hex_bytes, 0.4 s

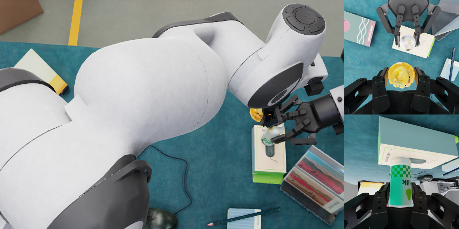R 263 920 385, -86 47 -20, 23 0 -97, 36. L 207 811 389, 1 100 0, 22 -1 -98, 44. Camera 1017, 0 91 42, 100 0 0

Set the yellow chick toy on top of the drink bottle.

800800800800800800FFF89F877809800800800F23
